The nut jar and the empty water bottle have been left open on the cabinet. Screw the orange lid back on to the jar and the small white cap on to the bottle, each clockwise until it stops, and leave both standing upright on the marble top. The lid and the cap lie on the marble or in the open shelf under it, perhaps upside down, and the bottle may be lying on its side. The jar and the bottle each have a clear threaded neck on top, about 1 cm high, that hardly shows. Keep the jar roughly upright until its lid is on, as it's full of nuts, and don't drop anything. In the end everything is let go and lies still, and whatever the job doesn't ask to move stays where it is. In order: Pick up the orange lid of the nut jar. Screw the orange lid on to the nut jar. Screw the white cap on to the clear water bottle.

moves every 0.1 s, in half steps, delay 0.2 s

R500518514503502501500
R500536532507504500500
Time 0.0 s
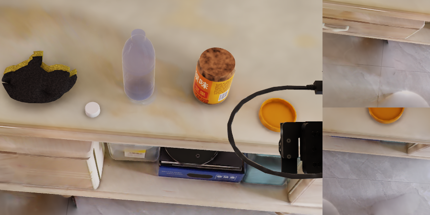C559 R563641318498588547600501503098 L430641315499589545600499504098

R501562555512508499500
R497578570514512500500
R495588574517514500500
R495592574516516502500
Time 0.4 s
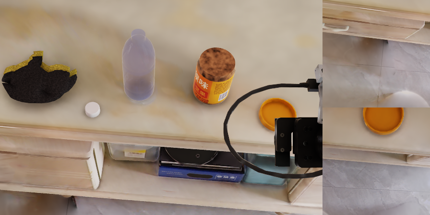C559 R564652328499586552600500502098 L430641315499589545600499504098

R497590567513516501500
R498588564511516502500
R499572552507514503500
R498554540504512502500
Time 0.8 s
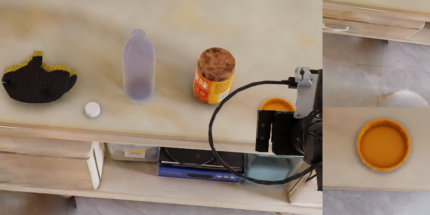C559 R564668341503579561600499496098 L430641315499589545600499504098

R499526523504508502500
R498508511503506501500
R496498505
R496496508
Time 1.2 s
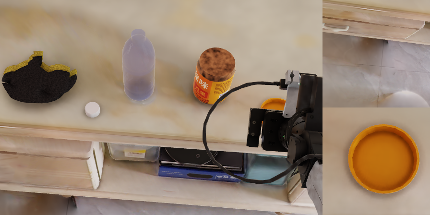C559 R564675345505579561600500492098 L430641315499589545600499504098

R495496506
R495496506
R496498505
hold
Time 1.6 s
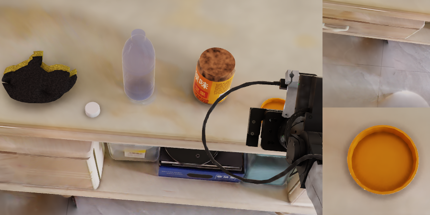C559 R564675346506579562600500491098 L430641315499589545600499504098

hold
hold
hold
R505510511
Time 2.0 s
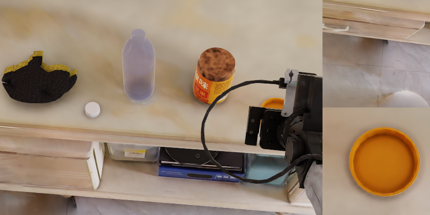C559 R563675346506578562600500490098 L430641315499589545600499504098

R510520522
R516536535
R521542541
R518540541
R519530538
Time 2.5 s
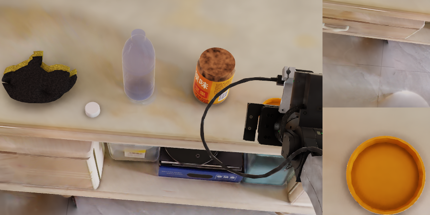C559 R564680352506578562600500490098 L430641315499589545600499504098

R517512532
R517500529
R516488523507500500500
R516488516
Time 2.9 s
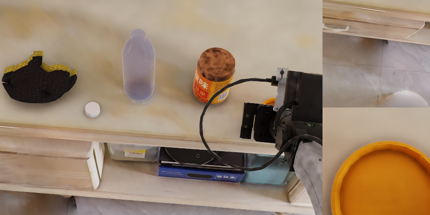C559 R565687356506579560600500490098 L430641315499589545600499504098

R515488512
R514488510
R514488510
R514488510
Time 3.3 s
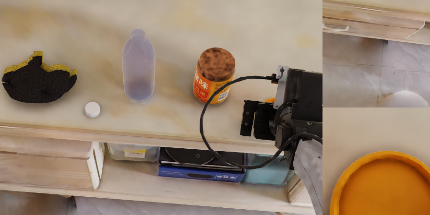C559 R565687357506579561600500490098 L430641315499589545600499504098

R513488508502500499494
R507488507502498499494
R501490504502498499488
R498494501500498500488
R496498498498498501488
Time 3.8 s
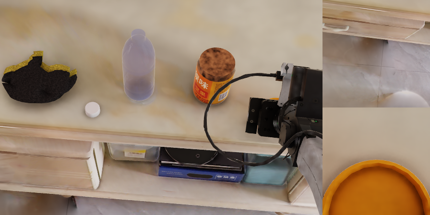C559 R567686358507578562599500490088 L430641315499589545600499504098

R497498499498498501488
R497498499500500500488
R500500500500500500488
R499500498500500500488
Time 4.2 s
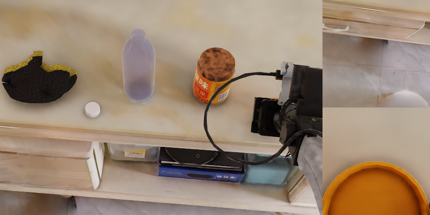C559 R567685358506578562600500491073 L430641315499589545600499504098

R499500498500500500494
R499500498500500500494
R500500500500500500494
R500500500500500500504
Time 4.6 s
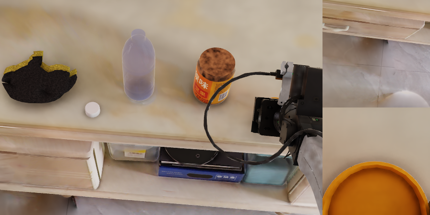C559 R567685358506578562600500491073 L430641315499589545600499504098

R500500500
hold
R500474493 L520502501512510492500
R499446488 L540502502522520485500
R464412471507496522500 L579498502544538472500
R427380460521494541500 L609490501561554461500
R386374447531490566500 L632490495566566455500
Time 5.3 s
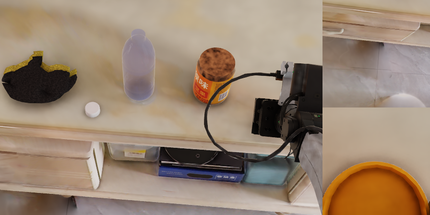C559 R564681354502581558600504492073 L436644317509582557600492495098

R360390440530488584500 L640490492566574451500
R337430424517482597500 L643494490561582451500
R327454419508476604500 L647494485561588454500
R325456413494472608500 L646494480557592459500
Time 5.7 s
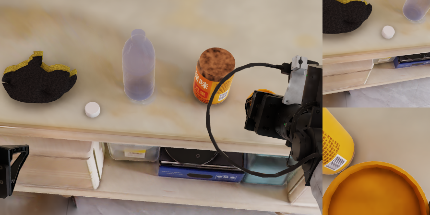C559 R550664348476566571594535499073 L451645319540555574591482464098

R328452407484468608500 L645496472553594461500
R331448404472460608500 L632498466544590465500
R336450401460454609500 L615508463533586470500
R350458404450452601500 L590512465520570477500
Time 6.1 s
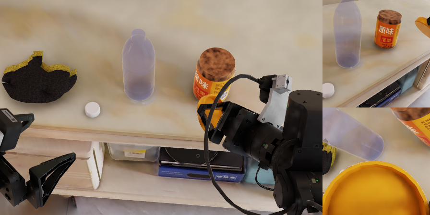C559 R524654338437540567563576514073 L471644321577517562563494423098

R364468403444450591500 L571514466509558482500
R395480417446456573500 L543512471497538488500
R420496431444464557500 L523510477490524492500
R452520458450478534500 L512504482493514497500
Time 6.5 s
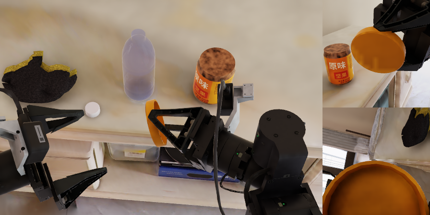C559 R502643327411506545516597518073 L483645319593501538538502407098

R474530476460488515500 L510500486497510499500
R491526487474494508500 L508500490497508499500
R492520488485496503500 L506498491500506500500
R492520488488496501500 L505498494
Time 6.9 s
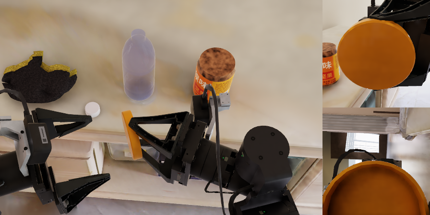C559 R497642323407500537501600502073 L484646318594501534534498406098

R493522490493496500500 L504498495
R494518492494498499500
R497512495
R498502497
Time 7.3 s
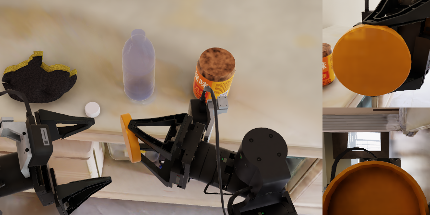C559 R496645322407501535500600498073 L484646317595501532532498405098

hold
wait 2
L521494505
L539492512502500499500
L544492518
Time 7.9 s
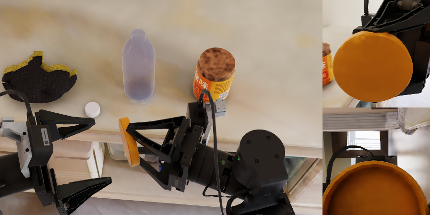C559 R496645321406501535500600498073 L486646316595501531531497405098

L537490530502492499500
L525486534503490498500
L520480533506490498500
L509480528506490498500
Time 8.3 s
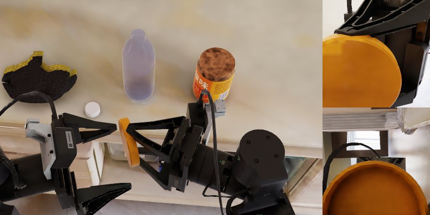C559 R496645322407502535501600497073 L493648316596502527527496404098

R498498494 L506480523506492498500
R497498492501494502500 L502480518506494498500
R496498491501494502500 L502480518506496498500
R496498491500494500500 L501480516506496498500
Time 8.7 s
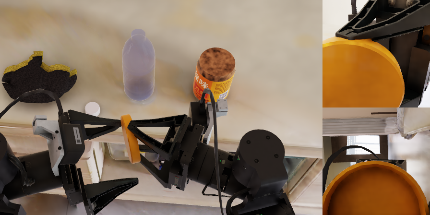C559 R496645323407502538501600497073 L494648317596502529529495405098

R497498492500494500500 L501480516506496498500
R496498491500492500500 L500482514507494500494
R495498489500492500500 L499482513507494500494
R497498492 L498484511507496500488
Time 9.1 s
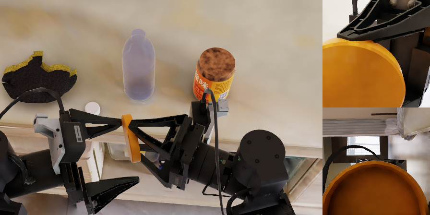C559 R496645322407501537501600498073 L495647318596502529529495405095

R504498509 L497502502501498502488
R506498515500510500500 L497508499498500501488
R506498515500510500500 L496508501498500501488
R505498511500508500500 L496508501498500501488
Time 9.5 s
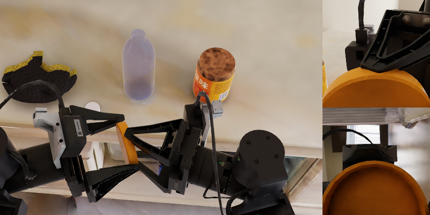C559 R495645320405501532501600498073 L495644319595500531531499405079

R504498509 L496508501498498501488
R503498508 L496508501498498501488
R503496508 L496508501498500501494
R503496508 L496506501498498501494
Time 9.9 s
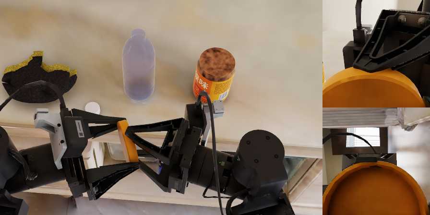C559 R495646320406502533501600497073 L496644319595500530530498405073

R503496508 L497506499498500501494
R503494508 L497504499500500500504
R503494508 L497504499
R503494505 L497504499
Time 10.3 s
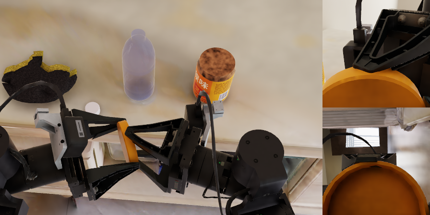C559 R495646320406502533501600497073 L495645319595501530530498405073

R503494505 L497504499
R502494503 L500504500
R502494503 L500504500
R502494503 L500504500
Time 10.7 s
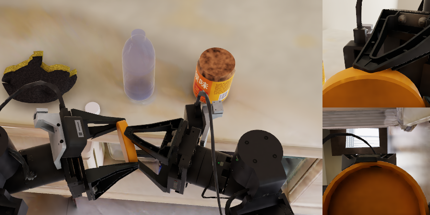C559 R495646320406502533501600497073 L495645319595500530530498405073

R502494503 L500504500
R502496503 L499504498
R502496503 L499504498
R502496503 L499504498
R502496503 L499504498
R502496503 L500504500
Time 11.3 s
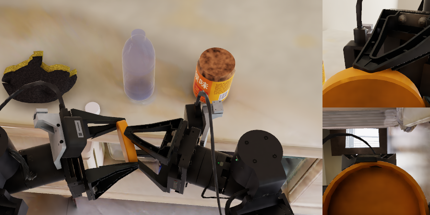C559 R495646320406502533501600497073 L495645319595500530530499405073

R502496503501502502525 L500504500
R502496503501502502525 L500504500
R501498497500498500515
R495504489499492498500 L507494496
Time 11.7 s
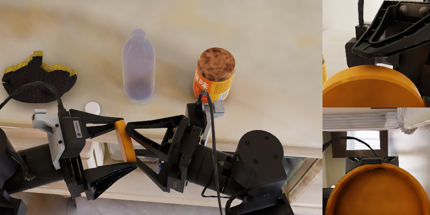C559 R496645322407501537500600498097 L494646320595501532532498405073

R494504487499492498500 L507494496
R495506489499492498500 L507494496
R522506485500494500500 L505494497
R549506484 L503494498
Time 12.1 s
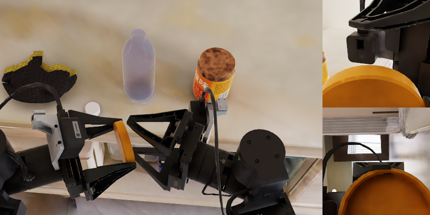C559 R496645322407501537500600498097 L494646320595501532532498405073

R575526500521512481500 L503494498
R584554513539528464500 L504494499
R574572527559540448500 L500496500486490500500
R564576541571548440500 L497496499471480500500
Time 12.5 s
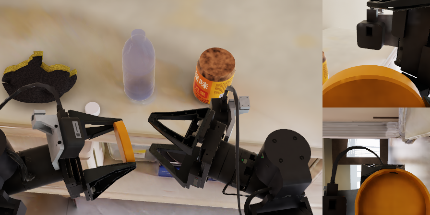C559 R507644323410503544506600505097 L494646320595501532532498405073

R560582553572554432500 L488486501455460501500
R566584562572560427500 L482476505446444503500
R571584565565562422500 L477468516440434504500
R573590564558564417500 L472464524437426504500
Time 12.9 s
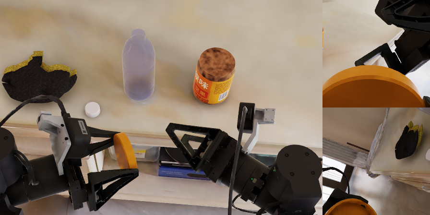C559 R516651329425505566538585536097 L494652316590517540544469416073

R574600563547566413500 L469470529435422503500
R570602557541566407500 L466474528433420504500
R568598550533562410500 L464474529430418504500
R566594544528560413500 L465476531430418504500
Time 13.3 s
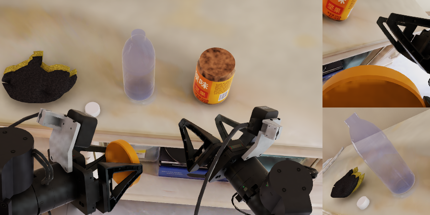C559 R526659339451503587577548541097 L493651315571545553569445454073

R556588532517550428500 L467482530427416503500
R545582520508542441500 L466484525427416503500
R528566505500528461500 L470484523429418502500
R515556497493516476500 L476484521431418501500
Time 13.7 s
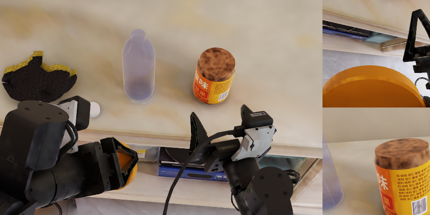C559 R535666347476497597597510524097 L489651315546576546582444510073

R503546491491508487500 L482486520437424499500
R498540489490504492500 L485488517442430500500
R495542489489500495500 L488490515454444500500
R495542489489500495500 L491490518466454499500
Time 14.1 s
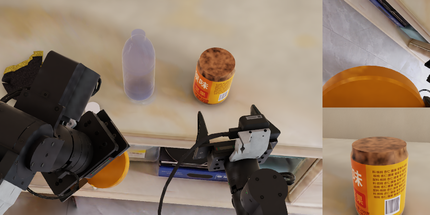C559 R537667348483497598599501517097 L485651314527594522572465560073

R496534491491500497500 L492492517483468497500
R497518495 L496492515495480496500
R499506498 L497492509499488496500
R499504498 L497492509501492497500
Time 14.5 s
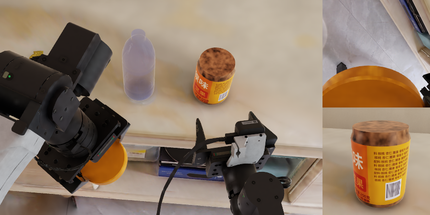C559 R537672346483502599599500517097 L485651316523597513560476576073

L496496508501494497500
L496496508
L497498507
L501498504
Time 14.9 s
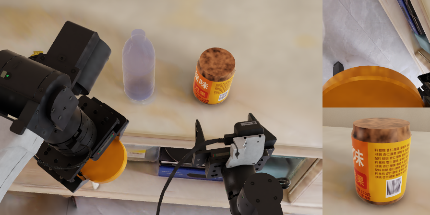C559 R537672346483502599599500517097 L484650316523596514558475578073

hold
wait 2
R499506520
R497510538
R496512565
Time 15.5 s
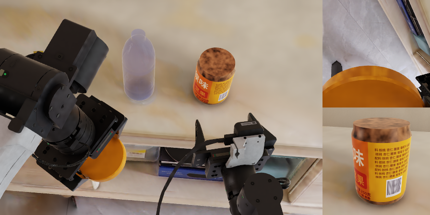C559 R537673346483503599599500517097 L484650316523596514557475578073

R495496585508500502500
R495492595508500502500
R495494595507500500500
R497490584507500500500
